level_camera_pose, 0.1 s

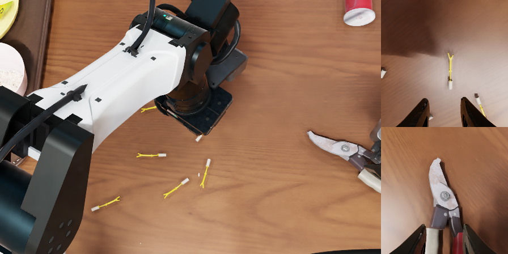R 184 809 256, -53 69 49, 62 -7 78, 29. L -71 806 333, 3 100 6, 79 1 -61, 25. Camera 868, -9 93 36, 99 10 0
R546702314447569549562493578029 L482702333503600506579501439025

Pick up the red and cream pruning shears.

R546706312447570548562494578029 L482705331501600504580501440024
